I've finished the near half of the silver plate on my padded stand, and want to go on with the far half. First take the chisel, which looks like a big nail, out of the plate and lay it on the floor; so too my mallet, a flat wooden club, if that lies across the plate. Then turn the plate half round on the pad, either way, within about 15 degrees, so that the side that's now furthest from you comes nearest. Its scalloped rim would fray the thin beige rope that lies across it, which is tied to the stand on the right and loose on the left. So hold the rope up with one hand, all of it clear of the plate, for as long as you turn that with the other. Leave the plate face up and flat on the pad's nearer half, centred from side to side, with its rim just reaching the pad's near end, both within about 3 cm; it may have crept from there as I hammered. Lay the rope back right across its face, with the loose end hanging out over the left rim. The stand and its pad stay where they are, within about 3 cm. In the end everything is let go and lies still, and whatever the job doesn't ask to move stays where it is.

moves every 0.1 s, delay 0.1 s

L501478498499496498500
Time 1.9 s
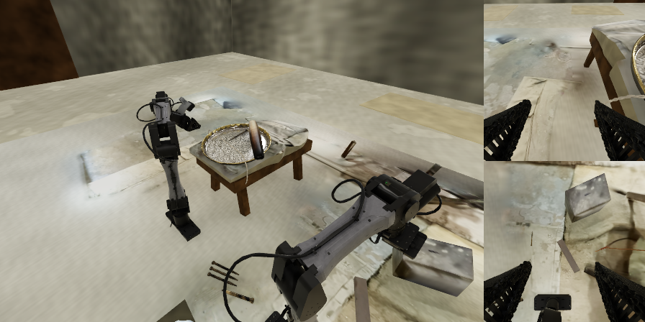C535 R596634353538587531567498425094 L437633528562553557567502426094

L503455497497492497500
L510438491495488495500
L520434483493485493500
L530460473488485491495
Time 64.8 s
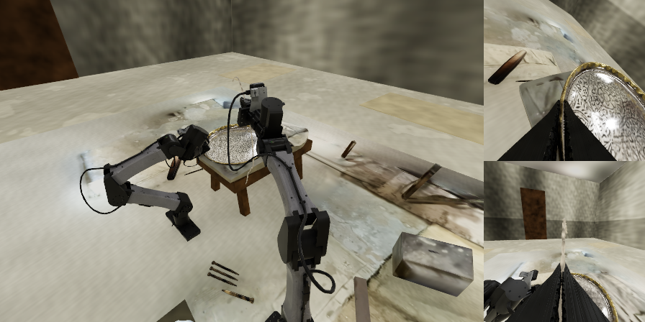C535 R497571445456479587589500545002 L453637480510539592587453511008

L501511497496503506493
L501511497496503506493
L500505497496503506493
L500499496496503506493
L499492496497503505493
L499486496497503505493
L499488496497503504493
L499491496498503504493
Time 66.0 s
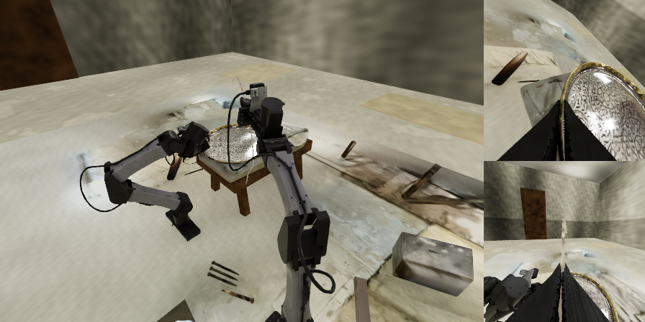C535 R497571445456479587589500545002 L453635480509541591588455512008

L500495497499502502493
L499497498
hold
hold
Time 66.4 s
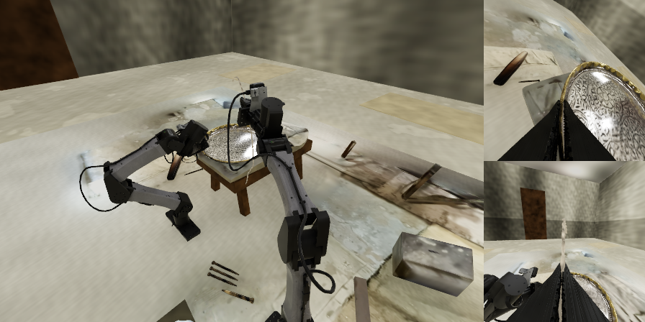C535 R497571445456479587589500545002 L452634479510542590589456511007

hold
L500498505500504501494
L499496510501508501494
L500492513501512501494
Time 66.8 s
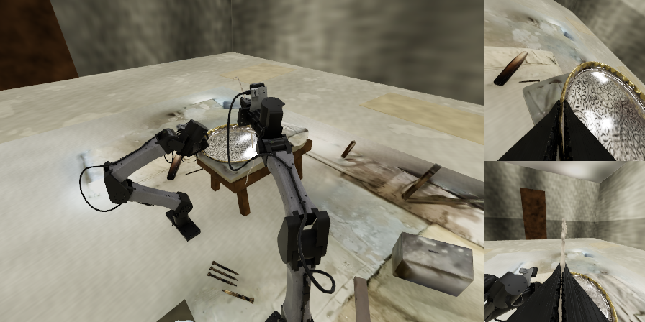C535 R497571445456479587589500545002 L452634480511543590589456510007

L502490513503514501494
L508488514504515500494
L511486514505517498494
L513486514505518497494
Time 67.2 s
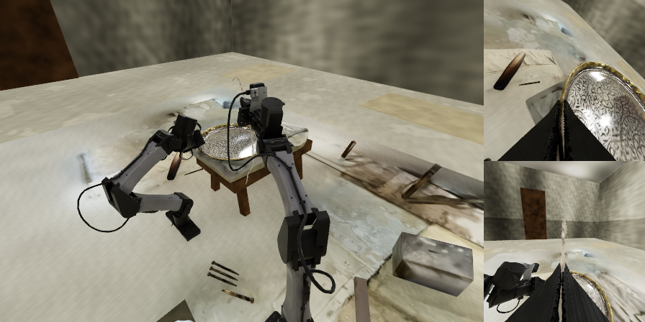C535 R497571445456479587589500545002 L448632484516545588591458505007

L516485515506519496494
L520484517507521495494
L522484519507523495494
L525483522508526494494
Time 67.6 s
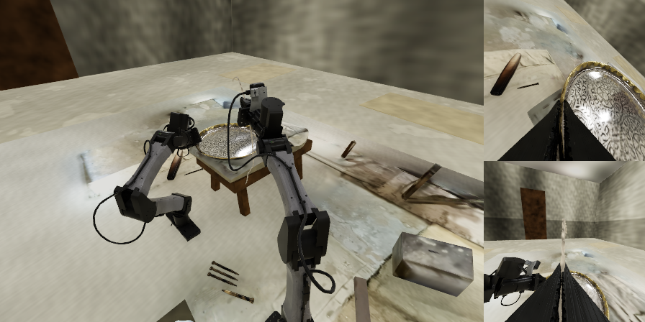C535 R497571445456479587589500545002 L446632488523546586591458498007

L529482524508529494494
L531481528509534495494
L532479529510537496494
L531478529512539497494
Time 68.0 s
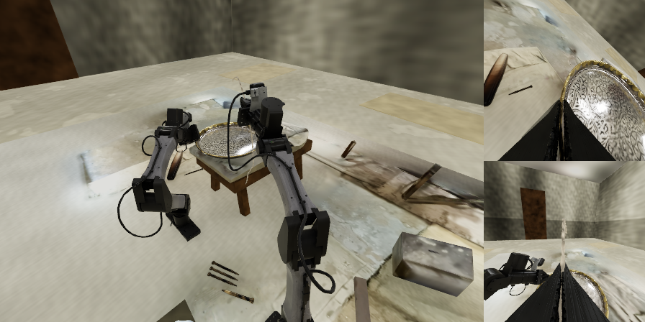C535 R497571445456479587589500545002 L448632497539547579588456483007

L531478527513540497494
L531476523514540497494
L531475521515540497495
L531476517515539497495
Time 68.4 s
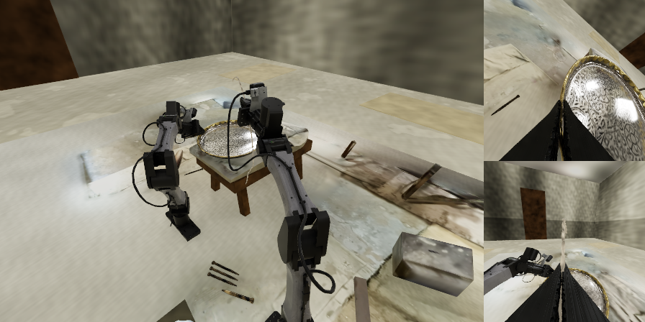C535 R497571445456479587589500545002 L453633508561547563579455458006

L531477513515538498495
L530477510518537499495
L530477509520536500495
L531479507523535502495
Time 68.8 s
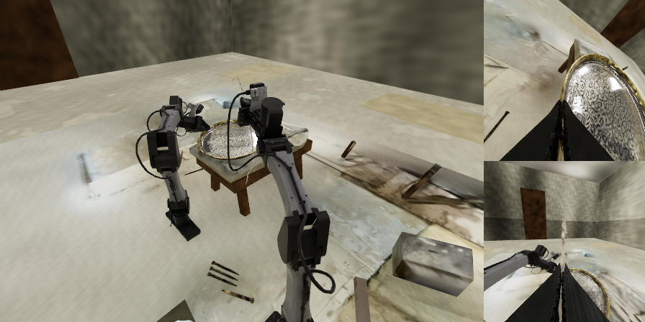C535 R497571445456479587589500545002 L458633515575547546565455439006

L530481506525534503495
L528482506528532503495
L527483507530531503495
L526484508532531502495
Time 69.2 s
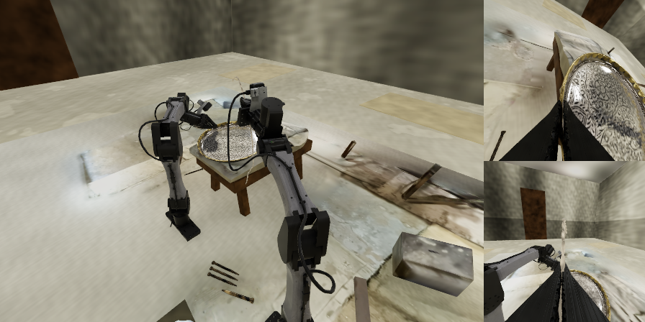C535 R497571445456479587589500545002 L467632517584548524544462419006

L526485509532532501495
L530485511530528499495
L532484512529524498494
L537483514527517496494
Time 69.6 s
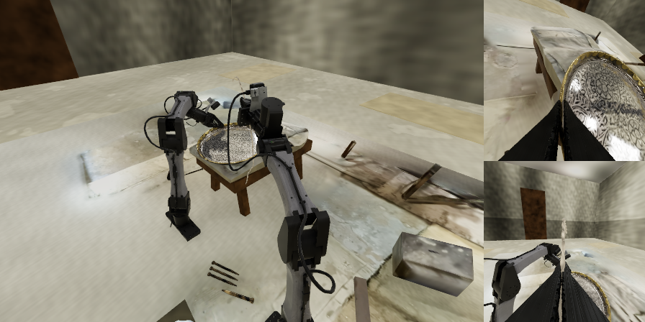C535 R497571445456479587589500545002 L476632517587550506524468408007

L538483518526511495494
L532485522524507494494
L520492524522504494494
L508500524518501494494
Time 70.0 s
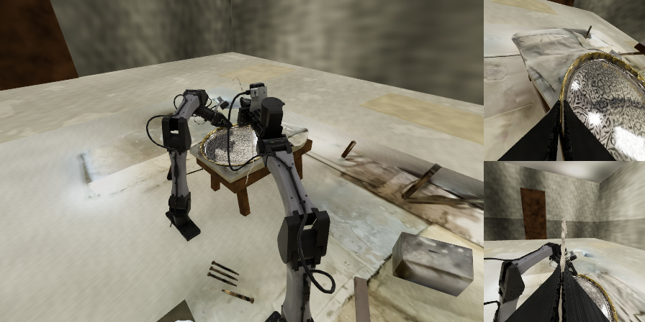C535 R497571445456479587589500545002 L485630516587549501515475404007

L503501524517500494494
L502496523518500495494
L502496523518501496493
L502496523517501496535
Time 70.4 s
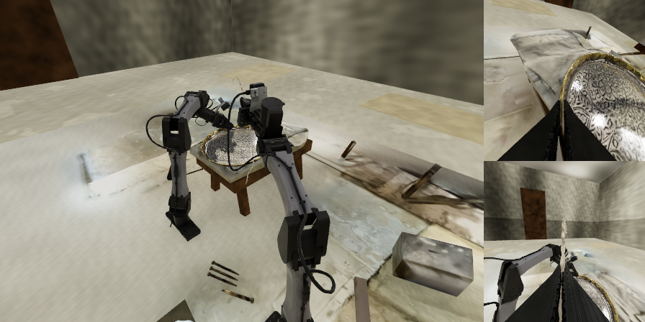C535 R497571445456479587589500545002 L486632516588548501515475404008

L502496523517501496535
L502496521514500496526
L502498514507499496500
L502497509504499497500
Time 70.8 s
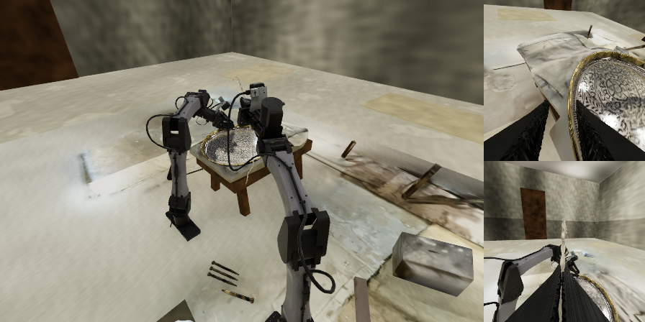C535 R497571445456479587589500545002 L486632520588546506512488402042

L502495505502499497500
L501496505
L499484503
L497472501
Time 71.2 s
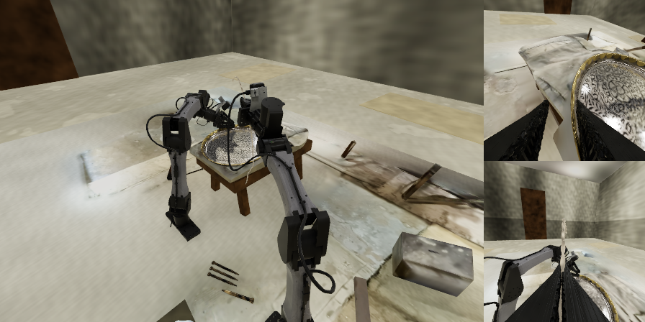C535 R497571445456479587589500545002 L487631521590544506512488401042

L497473500
L496484497
L496503494491499502500
L496508494490499502500
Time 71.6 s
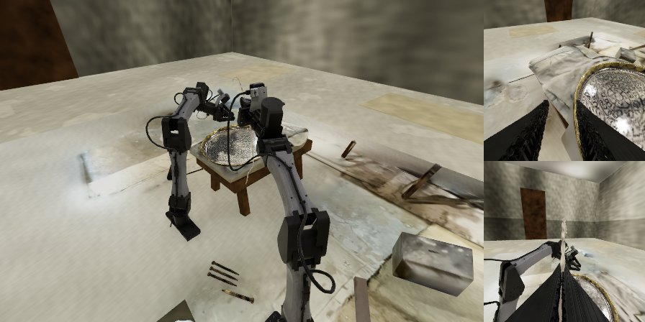C535 R497571445456479587589500545002 L487622522590542510512498401042

L496507494491499502500
L496506495491499502500
L497505495492499502500
L497504496494499501500
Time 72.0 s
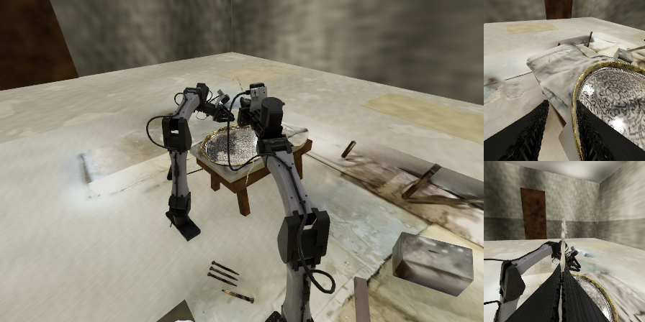C535 R497571445456479587589500545002 L487623522590543509513494401042

L498503495495500501500
L499502496497500501500
L500501497
hold
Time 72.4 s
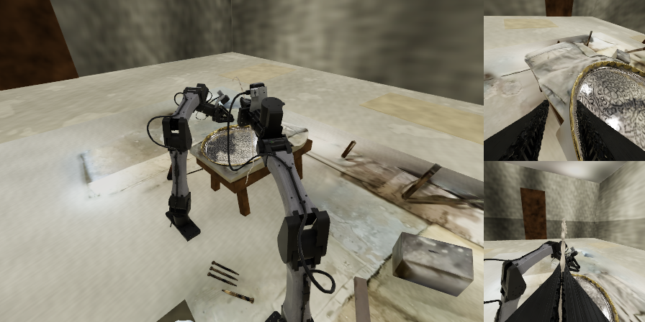C535 R497571445456479587589500545002 L486624521589544508513490401042

hold
hold
L491498498499493499500
L481497496498486498500
L471492491497479497500
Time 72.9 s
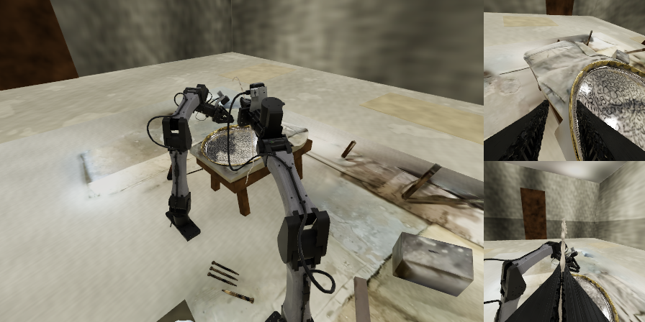C535 R497571445456479587589500545002 L484628521589546508517483403042

L468478489501475496500
L470473488503474495500
L473479487502474495500
L474488488499474494500
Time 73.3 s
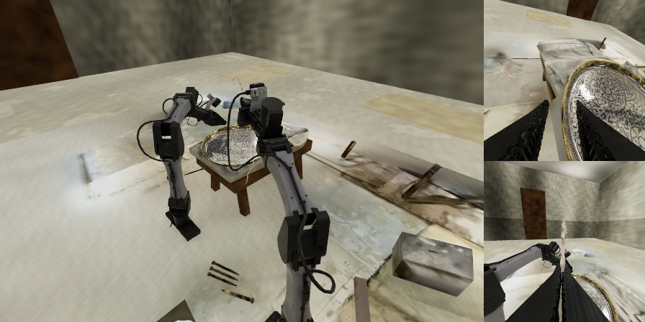C535 R497571445456479587589500545002 L475625515586545525538478410042

L474493489498474494500
L474493488499473493500
L474491485500473493500
L476490483501472493495
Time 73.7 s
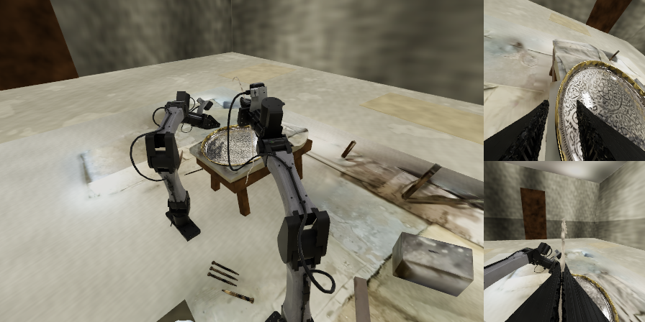C535 R497571445456479587589500545002 L466627507578545544560468427042

L476489482501472494495
L477491482502472494495
L477493483502471495500
L478495482503470496500
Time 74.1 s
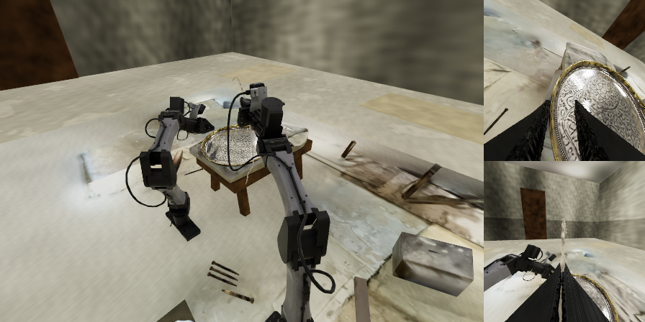C535 R497571445456479587589500545002 L460627498566544561575462446037

L479494482503469497500
L482495481504470497495
L482496481503469497495
L482501483502470497500
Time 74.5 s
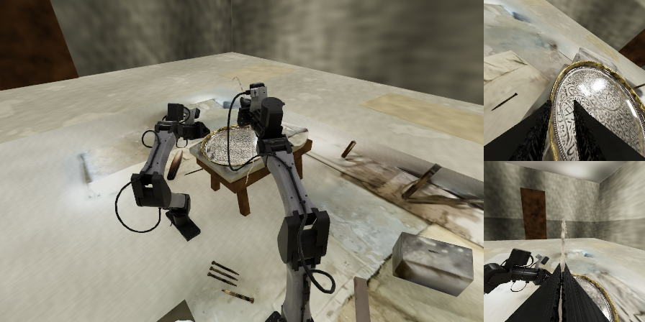C535 R497571445456479587589500545002 L458626488551543575585461465032

L480503486501470497500
L478506489500470498500
L477505491501470498500
L477505493501471498500
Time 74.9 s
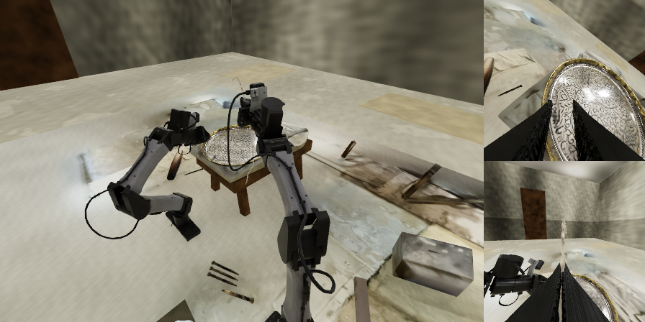C535 R497571445456479587589500545002 L459628480539544581589461479032

L475501495503471497500
L473497497504472496500
L475494499505475496500
L478491500506477496500
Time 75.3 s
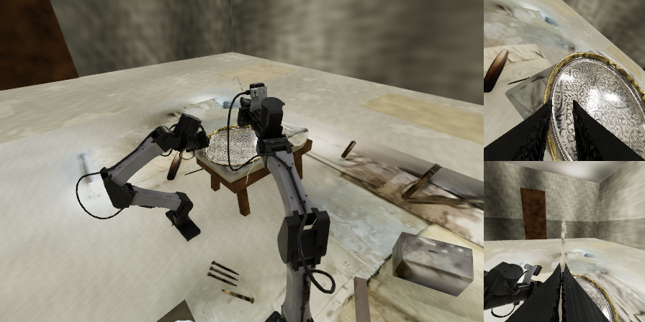C535 R497571445456479587589500545002 L457631476526547584592461493032

L481490499506479495500
L483490498506481495500
L483491499505483495500
L484491501506486496500
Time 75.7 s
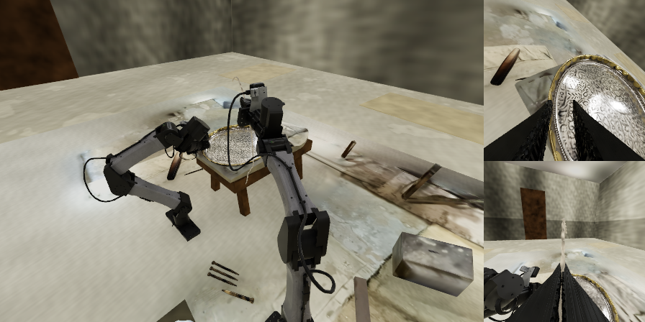C535 R497571445456479587589500545002 L456631474516547587592461504032

L484491503506489496500
L487491503506492497500
L490490503506494497500
L492490503505496497500
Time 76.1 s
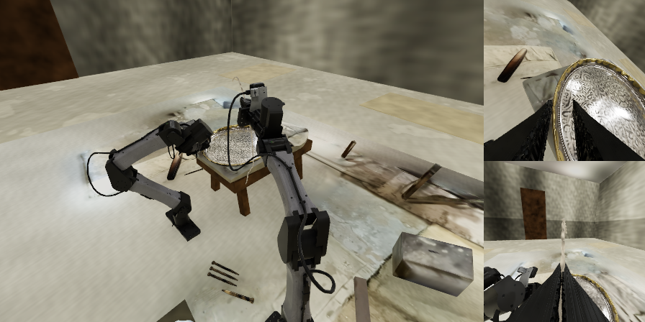C535 R497571445456479587589500545002 L454631474511547588591460509032

L494490503505496498500
L495491503505497498500
L496493502504498498500
L497496501
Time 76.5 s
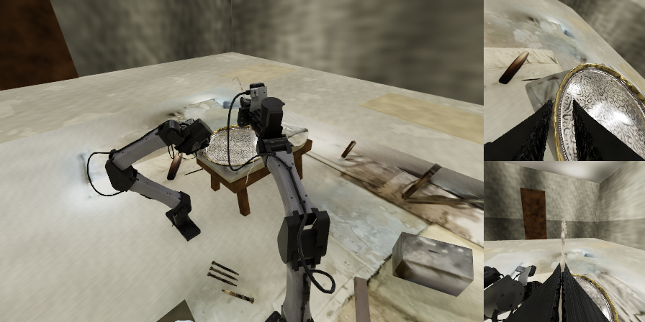C535 R497571445456479587589500545002 L453629475509543590590459511032

L499498500
hold
hold
hold
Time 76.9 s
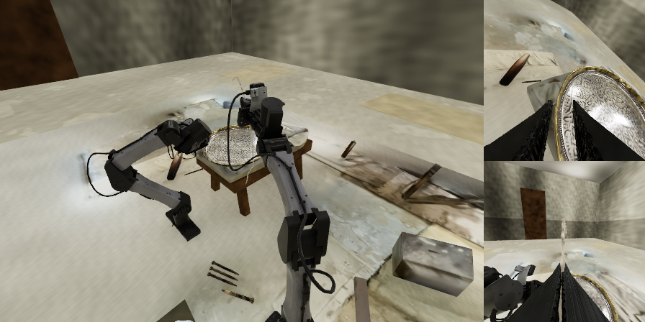C535 R497571445456479587589500545002 L452629475509542590590458511032

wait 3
L502501500
L503512502
L504523503
L504531504
L506530504
L507519503
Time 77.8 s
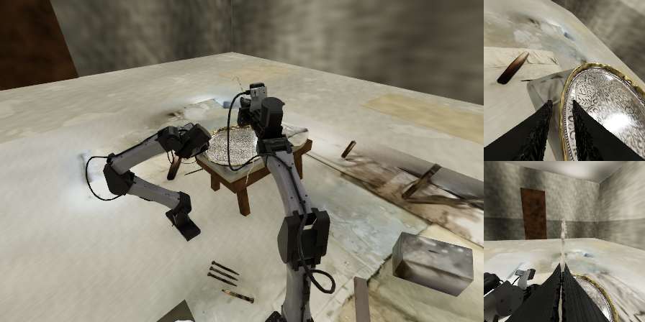C535 R497571445456479587589500545002 L452636476509541591590457511032

L507513502
L505511502
L503511501498502500468
L503509501498501501468
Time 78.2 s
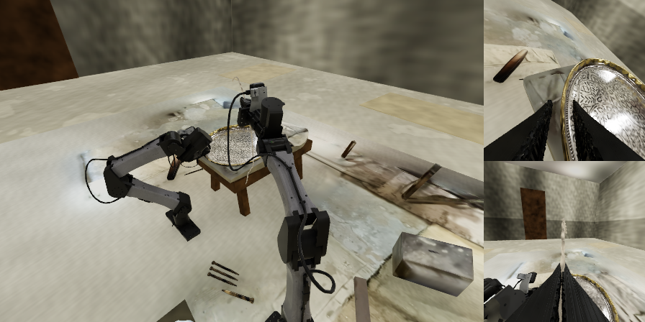C535 R497571445456479587589500545002 L454638476511540591588454510013

L502508500497501502487
L498511499497502509494
L498511499497502509494
L498511499497503509494
